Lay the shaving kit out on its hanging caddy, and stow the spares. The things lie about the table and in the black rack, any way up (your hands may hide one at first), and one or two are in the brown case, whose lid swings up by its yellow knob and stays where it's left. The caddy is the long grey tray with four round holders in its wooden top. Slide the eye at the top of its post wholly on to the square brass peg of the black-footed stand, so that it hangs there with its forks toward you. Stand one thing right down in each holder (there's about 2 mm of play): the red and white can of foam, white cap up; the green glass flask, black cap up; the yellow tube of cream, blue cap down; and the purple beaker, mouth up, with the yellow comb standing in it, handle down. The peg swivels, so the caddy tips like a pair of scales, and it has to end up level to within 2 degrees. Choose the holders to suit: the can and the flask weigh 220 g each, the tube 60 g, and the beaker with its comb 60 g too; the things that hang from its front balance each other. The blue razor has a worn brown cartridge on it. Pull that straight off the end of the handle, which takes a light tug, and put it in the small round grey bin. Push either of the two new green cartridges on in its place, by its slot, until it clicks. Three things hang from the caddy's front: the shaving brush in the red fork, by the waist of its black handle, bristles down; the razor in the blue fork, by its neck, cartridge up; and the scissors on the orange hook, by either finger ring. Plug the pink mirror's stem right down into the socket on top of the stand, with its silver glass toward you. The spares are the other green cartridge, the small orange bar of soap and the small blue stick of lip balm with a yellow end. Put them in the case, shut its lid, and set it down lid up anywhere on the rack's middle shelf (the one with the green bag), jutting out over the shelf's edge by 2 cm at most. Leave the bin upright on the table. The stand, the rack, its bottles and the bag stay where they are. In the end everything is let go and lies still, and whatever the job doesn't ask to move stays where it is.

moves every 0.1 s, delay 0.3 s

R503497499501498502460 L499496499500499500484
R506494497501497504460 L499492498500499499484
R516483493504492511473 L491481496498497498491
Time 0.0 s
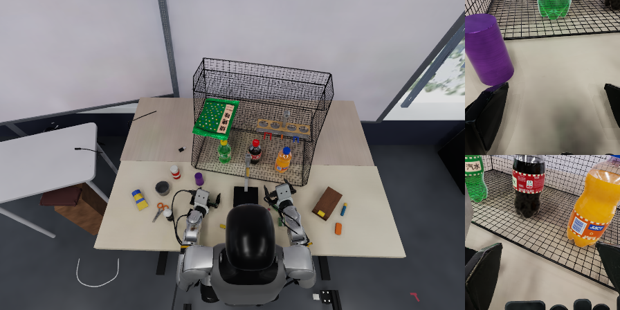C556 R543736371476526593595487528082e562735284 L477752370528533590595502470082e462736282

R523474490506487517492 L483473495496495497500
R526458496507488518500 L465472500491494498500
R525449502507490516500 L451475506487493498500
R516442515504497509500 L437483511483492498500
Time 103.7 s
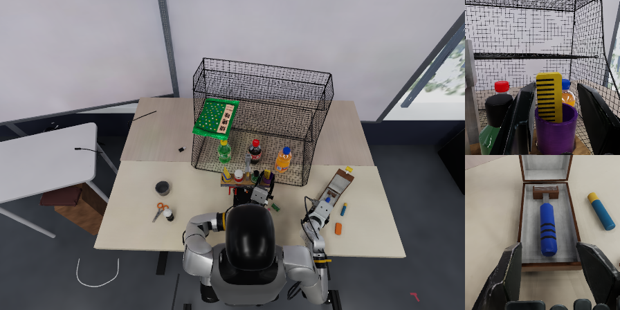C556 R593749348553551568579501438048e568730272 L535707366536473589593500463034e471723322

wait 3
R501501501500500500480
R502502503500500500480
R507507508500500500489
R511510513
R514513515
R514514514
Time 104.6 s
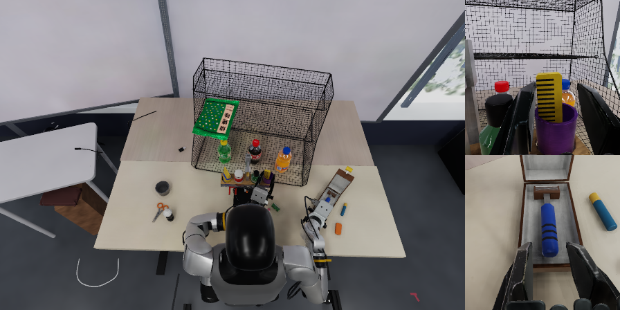C556 R593749349553551568579501438029e568731273 L535707366536473589593500463034e471723322

R511511509
R507507506
R504503503
R502501502
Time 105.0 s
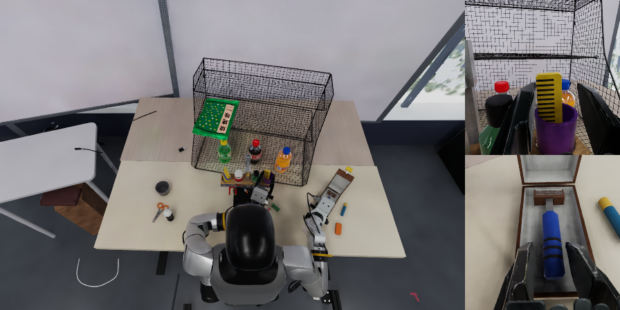C556 R597753354553551568579501438029e569731277 L535707366536473589593500463034e471723322

hold
hold
hold
R500500501501499499471
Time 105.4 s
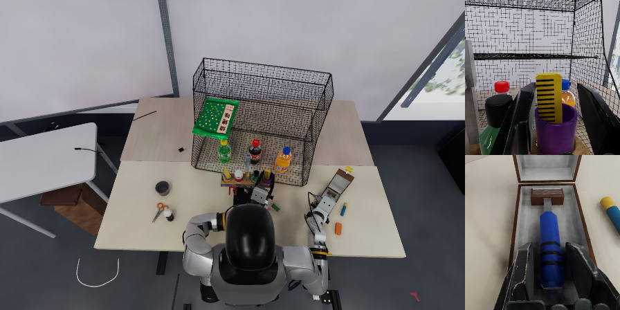C556 R598754355553551568578501438029e569731278 L535707366536473589593500463034e471723322

R500500501501499500471
R501500500501500500484
R501500499500501500484
R501500499500501500484
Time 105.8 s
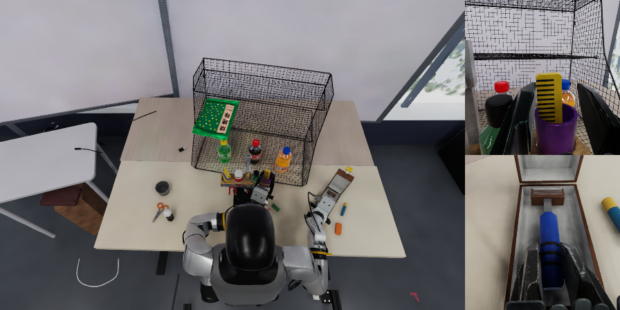C556 R598754355552550569579501439016e569731278 L535707366536473589593500463034e471723322

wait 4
R500497500 L499498499
R500494500 L498495497
R499483500 L496486492
R499473501 L495479487
R498467501 L494476485
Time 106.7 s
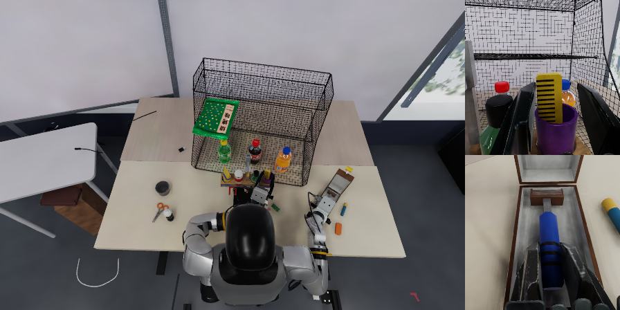C556 R598754355553551568579501438016e570731278 L535706366537473589593501462034e471722322

R497468501501498499490 L494476484498501500500
R490472499503495497490 L495481489496504503500
R483475497506492495490 L497486493494508507500
R466474494512486490490 L500493499490513512500
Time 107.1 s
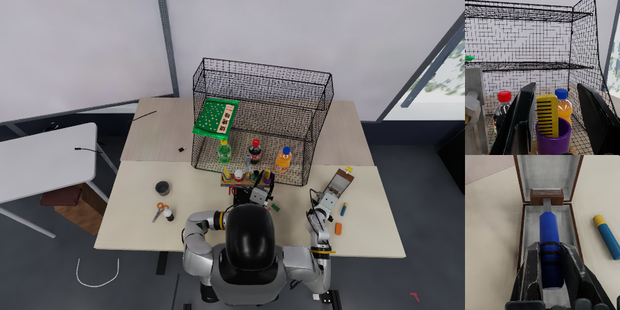C556 R598745355553550569579501439016e571730278 L533698361537473589592501462034e470719324

R454470493517480486490 L503496501486517515500e482477510
R440463492523474482490 L499498502482521512500e475475506
R433458492526472480490 L494498502479522509500
R432459491527470479490 L481497502476522499500
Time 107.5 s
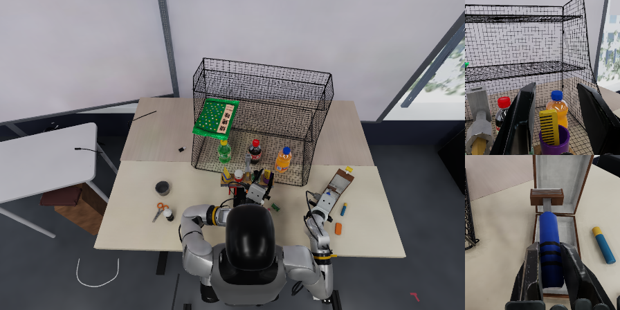C556 R589738352547538579586498450016e571728271 L532693360550485585586508450034e464713327

R433461491527469478490 L474495499472523492500
R440468491525469477490 L467495494475522489500
R445476491523469476490 L468492487479524489500
R444477494523468480490 L472493480484525491500
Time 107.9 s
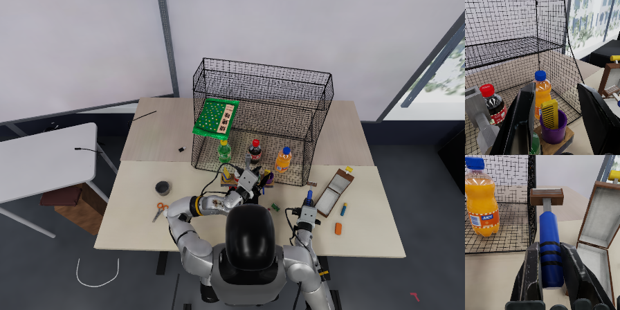C556 R571727349526509596596489475016e569723259 L528693361569507572572500431034e454705326

R441477496522467484490 L472493479488525494500e478492473
R437473499521465488490 L473494478490525495500e485495479
R435474499520464489490 L471494479490524496500
R439477500518467491490 L475495485493518497500
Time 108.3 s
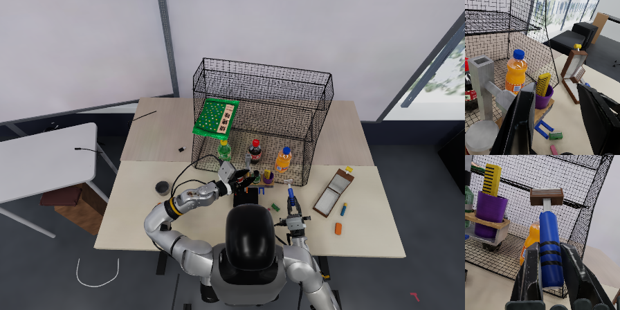C556 R550715347482474595593464508016e572722261 L516693355589515544546474415034e439700314

R444481500516470492490 L479496490494513497500
R461489499509479495490 L488498496496507498500
R475495499504486496490 L492498500498502499500
R490501499500493499490 L496498502e502506501
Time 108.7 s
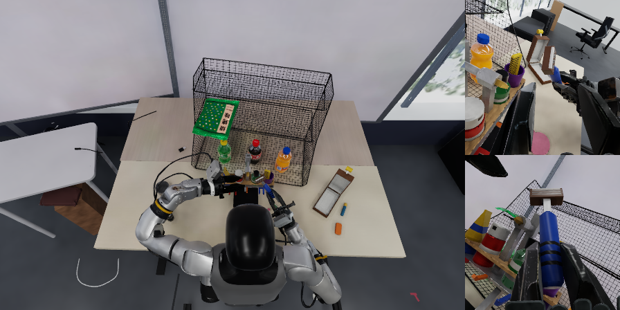C556 R530706348447458573581449529016e576725273 L510692348597514520524465409034e435698309

R496500500500497500490 L496498503e502506501
L496498504
L496499505
L498498502
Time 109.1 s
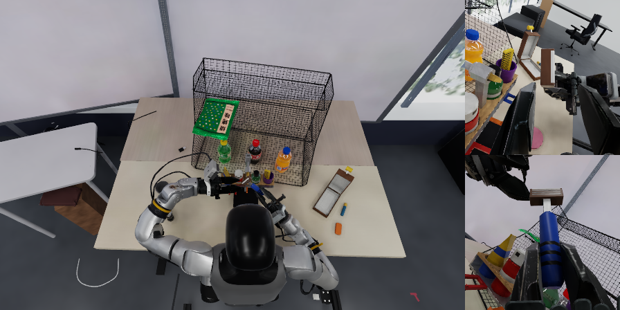C556 R522703348433456560572442537016e576727282 L508692346598514514518464409034e435698308

L499499501
hold
hold
hold
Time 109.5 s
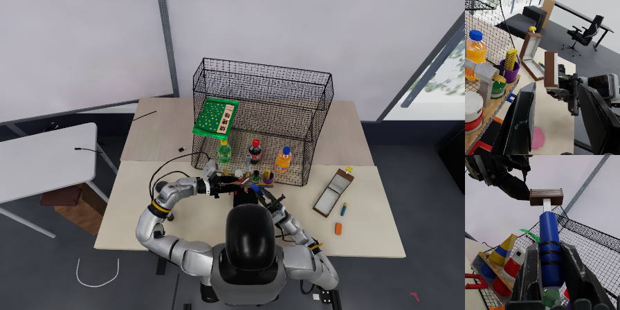C556 R522703348433456560572442538016e576727282 L507692348598514516520464409034e435699309

hold
L504500502499500499500
L507500504499501498500
L516501505
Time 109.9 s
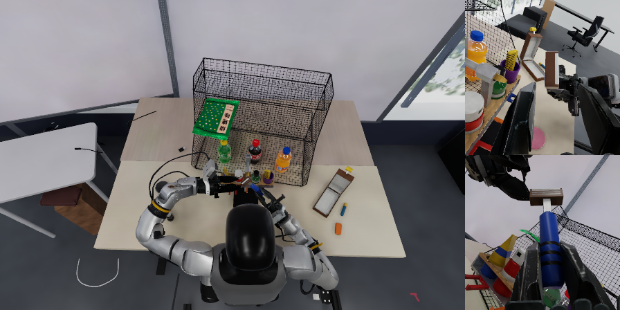C556 R522703348433456560572443538016e576727282 L507692348598514516520463409034e436700309

L523503506500501498500
L521505505e515513516
L515504504
L507503502
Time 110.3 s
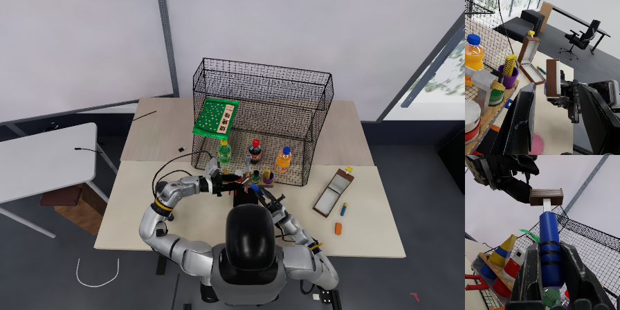C556 R522703348433456560572443538016e576727282 L510691349598511515518462409034e437701311

L502500501
hold
hold
hold
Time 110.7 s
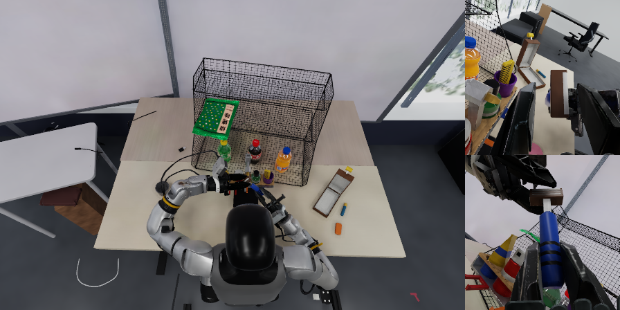C556 R522703348433456560572443538016e576727282 L515692350598510515518461410034e441704315

L501500500501500501465
L501500499501500501465
L501500499500500501479
L500500500500500500487
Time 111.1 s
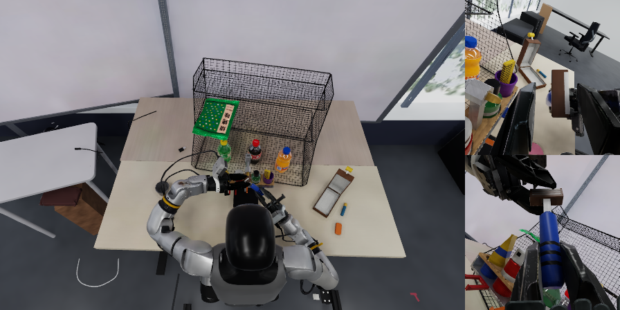C556 R522703348433456560572443538016e576727282 L515692350598510515518461410028e441704315

L500501500500500500487
L500501500500500500488
hold
hold
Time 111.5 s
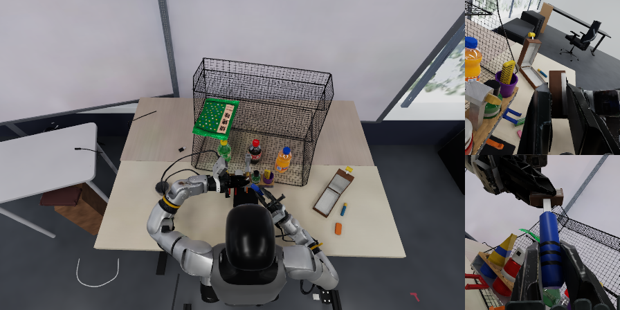C556 R522703348434456560573443538016e576727282 L515692350598511516518462409013e441704315

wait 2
L499500500
L498498501
L494495502
L491491503
L488486504
R502500502 L485480507e500494502
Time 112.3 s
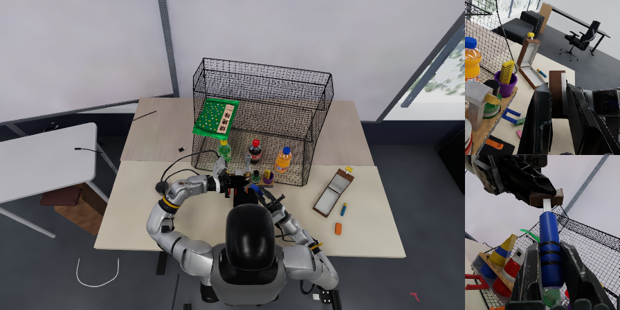C556 R522703348433456560572442538016e576727282 L515692350598511515518462409013e441703315

R502500501 L487483505e501497503
L491486502
L494491502
L497494501
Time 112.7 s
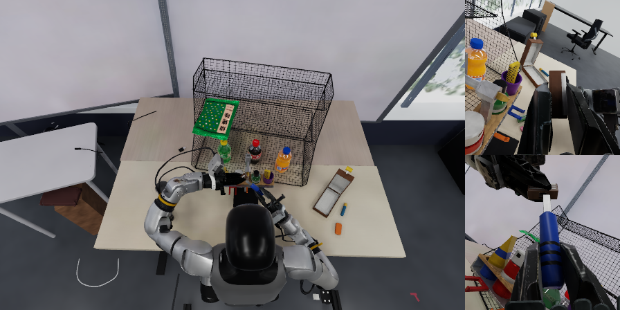C556 R522703348434455560573443538016e576727282 L511689351598512515519462410013e440701315

L499495501
L499495501
L499496501
L499496501
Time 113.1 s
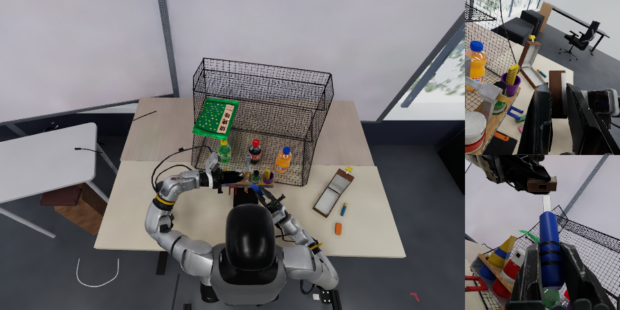C556 R522703348434455560573443538016e576727282 L510687351598511515518461410013e440701316

L499497500
L500498500
hold
hold
